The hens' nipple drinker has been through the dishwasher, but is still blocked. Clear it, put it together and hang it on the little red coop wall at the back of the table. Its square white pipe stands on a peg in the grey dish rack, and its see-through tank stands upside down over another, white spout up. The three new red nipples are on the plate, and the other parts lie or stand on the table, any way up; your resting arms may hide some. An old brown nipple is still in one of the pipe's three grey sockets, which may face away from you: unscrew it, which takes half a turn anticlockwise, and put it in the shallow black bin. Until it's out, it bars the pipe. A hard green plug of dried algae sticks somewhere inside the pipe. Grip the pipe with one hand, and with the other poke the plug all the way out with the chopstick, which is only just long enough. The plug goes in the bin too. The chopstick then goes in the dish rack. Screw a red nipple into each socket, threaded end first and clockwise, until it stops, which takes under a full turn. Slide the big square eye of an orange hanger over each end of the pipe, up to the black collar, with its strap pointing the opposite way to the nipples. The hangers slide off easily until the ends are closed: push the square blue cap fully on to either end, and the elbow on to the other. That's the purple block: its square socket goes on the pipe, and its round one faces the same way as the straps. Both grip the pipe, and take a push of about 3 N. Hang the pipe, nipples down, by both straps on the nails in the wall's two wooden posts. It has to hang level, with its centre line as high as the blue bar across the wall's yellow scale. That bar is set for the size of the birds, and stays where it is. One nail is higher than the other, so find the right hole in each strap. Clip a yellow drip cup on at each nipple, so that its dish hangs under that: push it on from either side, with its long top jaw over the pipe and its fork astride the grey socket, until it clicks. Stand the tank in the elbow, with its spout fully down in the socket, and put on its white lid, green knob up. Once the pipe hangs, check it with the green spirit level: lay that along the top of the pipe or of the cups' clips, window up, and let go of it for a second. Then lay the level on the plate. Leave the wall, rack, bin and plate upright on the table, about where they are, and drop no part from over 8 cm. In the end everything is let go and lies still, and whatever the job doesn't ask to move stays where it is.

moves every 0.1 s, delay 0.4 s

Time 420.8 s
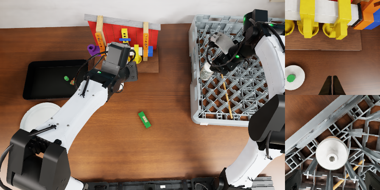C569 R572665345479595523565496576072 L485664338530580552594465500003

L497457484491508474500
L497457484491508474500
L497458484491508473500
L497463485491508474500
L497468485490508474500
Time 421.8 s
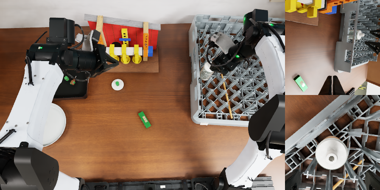C569 R572665345479595523565496576072 L477641329577560523558420515003

L497481493498504486500
L496483495499504487500
L497486496500503490500
L497487497500503491500
L497487495499503491500
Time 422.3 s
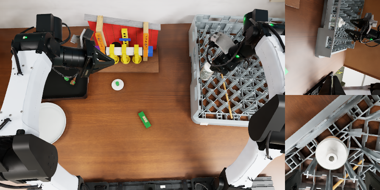C569 R572665345479595523565496576072 L476635327588545514542412520003

L496487496499502490500
L496488497500502490500
L497490498501501492500
L498491499502501494500
L499493499502501496500
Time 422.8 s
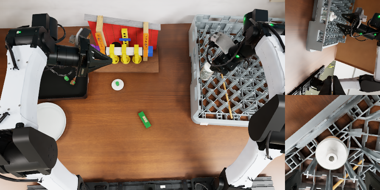C569 R572665345479595523565496576072 L475631325592537510534409523003

L498494499501500497500
L498496499500500497500
L498496498500500497500
L499496499
L499497500
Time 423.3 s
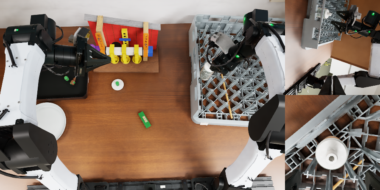C569 R572665345479595523565496576072 L475630325594534509531408522003

hold
hold
hold
hold
hold
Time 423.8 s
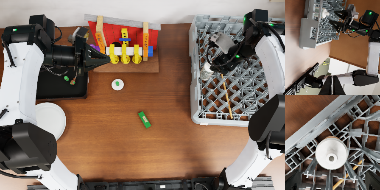C569 R572665345479595523565496576072 L474629325595531509529407522003

R497507501
R494514501499500500500
R492523501
R490529498496500500500
R490528496496499500500
R492526497496500500500
R494523498497500500500
R494521498497500500500
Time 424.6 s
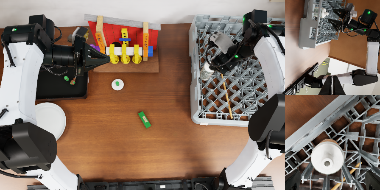C569 R571668347479595525565495576072 L474629325595531509529407522003

R494521497497500500500
R495517496497500500500
R495517497496500500500
R495517498497500499500
R495518500
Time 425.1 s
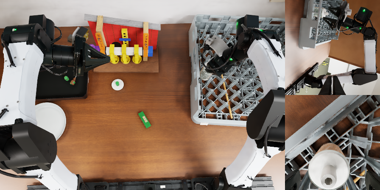C569 R570673348479595524565495576072 L474629325595531509529407522003

R496515499
R497514496497500500500
R497512496497500500500
R497512496497500500500
R497511496
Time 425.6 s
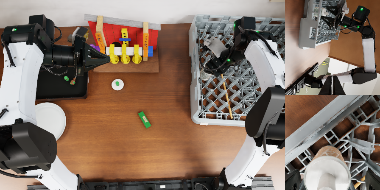C569 R569676349479595524565495576072 L474629325595531509529407522003

R497510496
R497509496
R497506497
R498503498
hold
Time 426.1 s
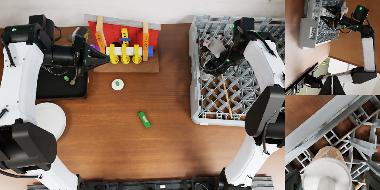C569 R569678348479595523565496576072 L474629325595531509529407522003

hold
hold
hold
R500499500500500500464
R500499500500500500464
